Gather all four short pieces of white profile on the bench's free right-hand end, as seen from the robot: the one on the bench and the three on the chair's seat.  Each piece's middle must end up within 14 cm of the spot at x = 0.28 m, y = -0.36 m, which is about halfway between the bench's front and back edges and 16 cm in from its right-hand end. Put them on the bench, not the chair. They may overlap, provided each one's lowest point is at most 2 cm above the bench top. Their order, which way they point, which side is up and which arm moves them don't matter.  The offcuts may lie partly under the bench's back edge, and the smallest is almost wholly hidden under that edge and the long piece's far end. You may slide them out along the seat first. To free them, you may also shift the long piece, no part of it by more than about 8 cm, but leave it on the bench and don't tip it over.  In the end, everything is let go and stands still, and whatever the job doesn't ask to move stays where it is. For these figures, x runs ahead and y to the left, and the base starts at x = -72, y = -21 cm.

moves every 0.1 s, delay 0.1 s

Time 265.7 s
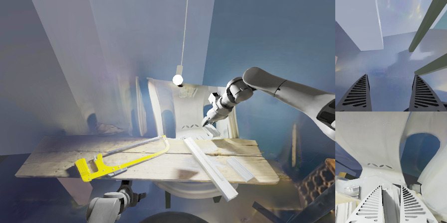C533 R563629409486589544596501528046e605553302 L451710348502586551600498499119e439605229 E500533

R567503460499497499500
R564506462499497499500
R561509465500498499500
R542518477500499499500
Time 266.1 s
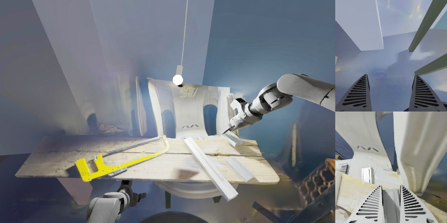C533 R587630394484589543594500534046e621550286 L451710348502586551600498499119e439605229 E500533

R523527486499498500500
R507523494
R503518498
R501510500
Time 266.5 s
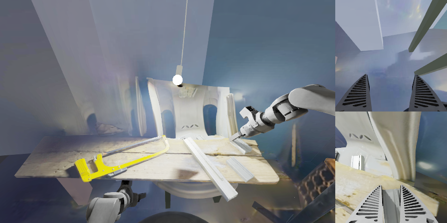C533 R596638390484589542593500536046e626550278 L451710348502586551600498499119e439605229 E500533

R500504499
hold
hold
R500500500500500500522
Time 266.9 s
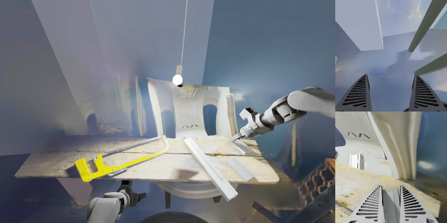C533 R596640390484589542593500536046e626551278 L451710348502586551600498499119e439605229 E500533

R500500500500500500522
R500492500500500500513
R500484500
R494481503499502500500
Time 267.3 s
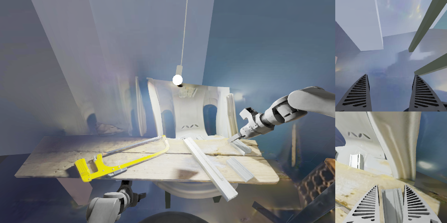C533 R596639389484589542593500536066e625550279 L451710348502586551600498499119e439605229 E500533

R488483505499504500500
R468489514498505500500
R453495521497505499500
R438497526497505500500
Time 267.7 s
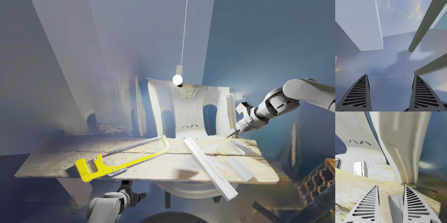C533 R589634393487590541596500529067e623550284 L451710348502586551600498499119e439605229 E500533

R433498528497506500500
R500500500500500500500 B500500500
R500500500500500500500 B500500500
R494500503
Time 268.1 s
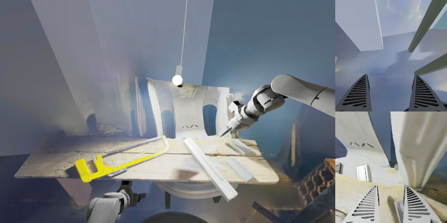C533 R584634395490591540596499527068e618552290 L451710348502586551600498499119e439605229 E500533

R497499501
hold
hold
R494498492
R491496483
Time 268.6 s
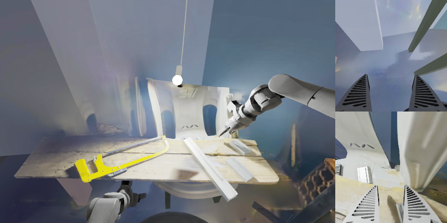C533 R583634395491591540597498526068e617552291 L451710348502586551600498499119e439605229 E500533

R481497487500501500500
R473498494499502500500
R456499509499503501500
R445500521499504501500
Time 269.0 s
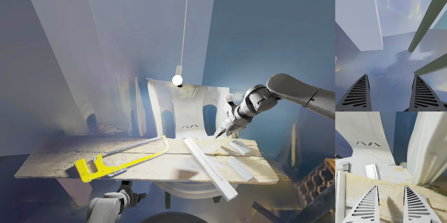C533 R574633391492592539597499523068e615553292 L451710348502586551600498499119e439605229 E500533

R447499535499504501500
R452498543499504501500e450492544
R465497536e459487534
R474491531500502501500
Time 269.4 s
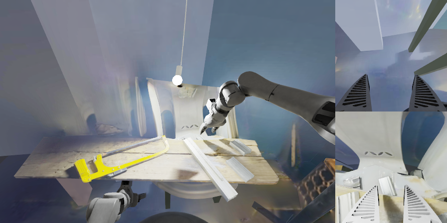C533 R556635403494593536598500518068e600554305 L451710348502586551600498499119e439605229 E500533

R489495517
R495498506
hold
hold
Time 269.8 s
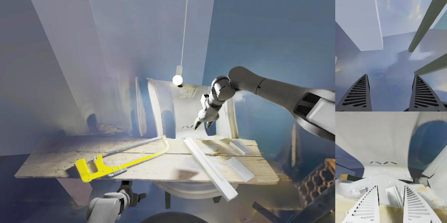C533 R551633409494593537599501516068e593551311 L451710348502586551600498499119e439605229 E500533

hold
hold
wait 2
R499508501501493500495
R498516503501486500495
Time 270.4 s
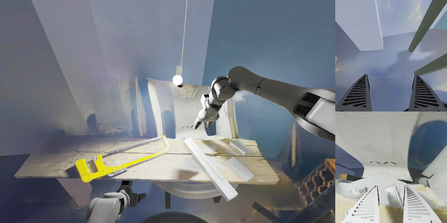C533 R552633409493593537598500518067e593551311 L451710348502586551600498499119e439605229 E500533

R498525501500486500495
R498529501500488500500
R498528499500494501500
R498525499
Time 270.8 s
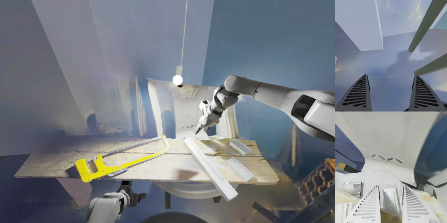C533 R552643410487593536594499535062e592553310 L451710348502586551600498499119e439605229 E500533

R500521498
R500517496
R500509498
R500504500
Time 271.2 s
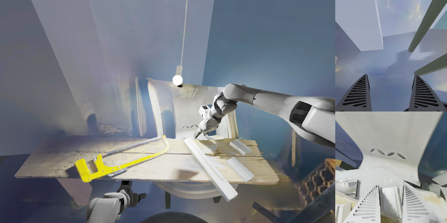C533 R552650408487593535593500536062e592556309 L451710348502586551600498499119e439605229 E500533

hold
hold
hold
hold
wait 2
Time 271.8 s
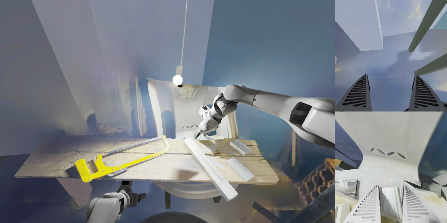C533 R552651409486592536593500536062e593556309 L451710348502586551600498499119e439605229 E500533

hold
R500500500500500500495
R500500500500500500495
R500500500500500500494
R500500500500500500494
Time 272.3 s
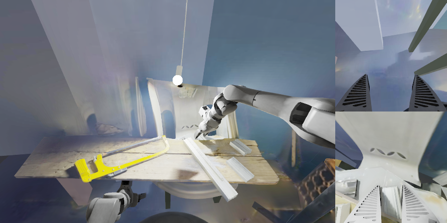C533 R552651409486592536593500536056e593556309 L451710348502586551600498499119e439605229 E500533

R500500500500500500494
R500500500500500500494
R500500500500500500494
R500500500500500500494
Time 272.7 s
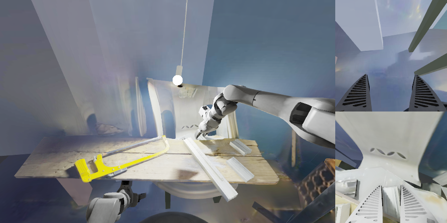C533 R552651409486592536593500536047e593556309 L451710348502586551600498499119e439605229 E500533

R500500500500500500495
R500500500500500500495
R499498500500500500507
R499497501
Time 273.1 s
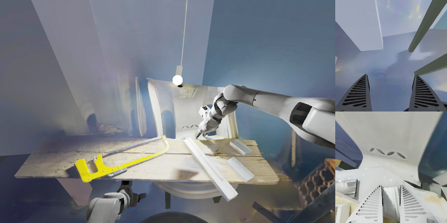C533 R552651409486592536593500536047e592556309 L451710348502586551600498499119e439605229 E500533

R499496504
R499495508
R500497512
R500498515
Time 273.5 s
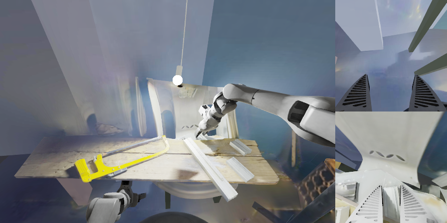C533 R552650411486592536594500535047e590555310 L451710348502586551600498499119e439605229 E500533

R499498516
R498497518
R497491514
R496485510
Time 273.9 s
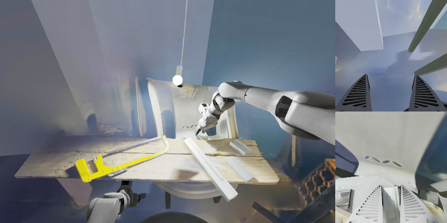C533 R552650417487593535594500535047e584553313 L451710348502586551600498499119e439605229 E500533

R498475504
R500467500
R503460494499497500500
R509457487499495500500
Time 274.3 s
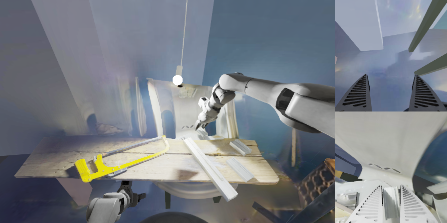C533 R552640418487592536593500536047e585549314 L451710348502586551600498499119e439605229 E500533

R519470473500494500500
R529484461500494500500
R539496451499495500500
R542500450499495500500
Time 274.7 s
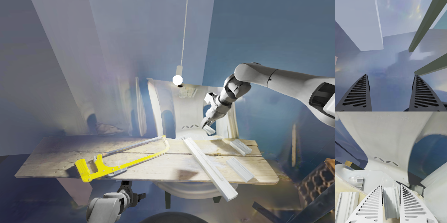C533 R559630407483592534589499545047e601544308 L451710348502586551600498499119e439605229 E500533

R542505452499494500500
R542508456500494500500e542492456
R529517472500495500500e526497469
R516519490501497500500
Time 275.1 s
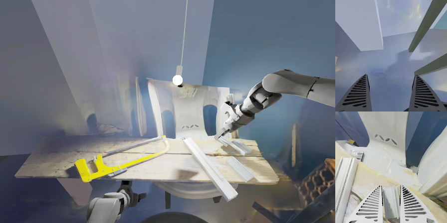C533 R575633388481593532585500552047e619543292 L452710348502586551600498499119e439605229 E500533

R504519497
R500518497
R500509500
R500504500
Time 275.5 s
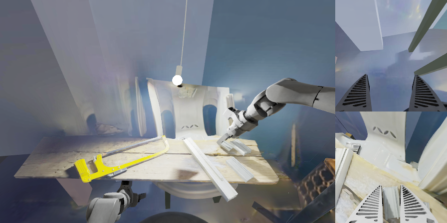C533 R577640387480593532584500554047e621545289 L451710348502586551600498499119e439605229 E500533

hold
hold
hold
R500500500500499500519
R500499500500499500519
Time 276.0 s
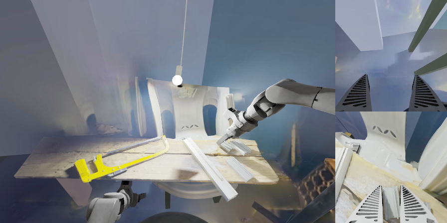C533 R577640387480593532584500554050e621545289 L451710348502586551600498499119e439605229 E500533

R500490500500500500512
R500481501
R491477504500505500500
R482478507500509500500
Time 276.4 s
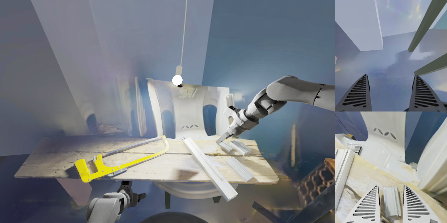C533 R577636387480593532585500553064e620544290 L451710348502586551600498499119e439605229 E500533

R467489512499509500500
R457498517499509500500
R445503520500511500500
R439503524500513500500
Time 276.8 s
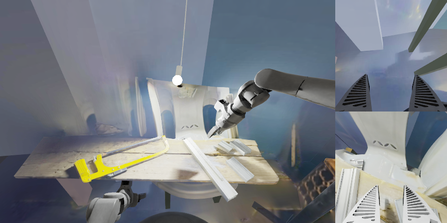C533 R563632393485593534592500540064e613545298 L451710348502586551600498499119e439605229 E500533

R434503526500513501500
R433503527500513501500
R447503519500510500500
R460501513500507500500
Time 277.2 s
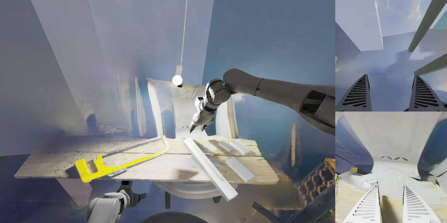C533 R540633403492593537598500521064e595548310 L451710348502586551600498499119e439605229 E500533

R478501506500503501500
R491501501e496496503
R498501499e501496501
R498496501
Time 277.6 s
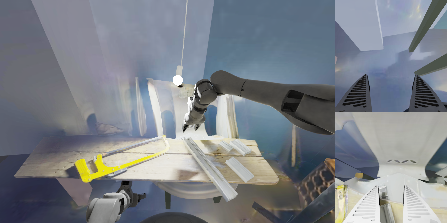C533 R533634405494593537599500517064e588549313 L451710348502586551600498499119e439605229 E500533

R497498500
R497498501
R498499500
hold
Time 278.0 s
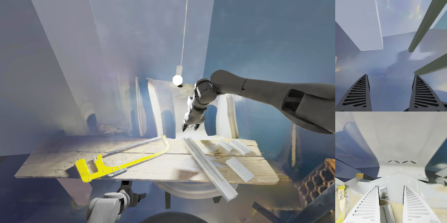C533 R533634405494593537599500517064e588549313 L451710348502586551600498499119e439605229 E500533

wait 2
R500511500497500499500
R501523499494501499500
R501531498494500498500
R502533499496499498500
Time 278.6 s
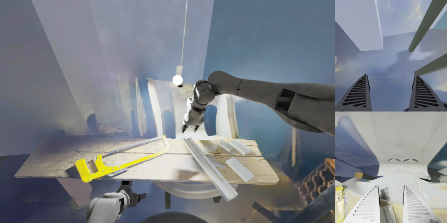C533 R532638405494594533599501515064e584549315 L451710348502586551600498499119e439605229 E500533

R502526497
R502518496
R503514497
R503513499
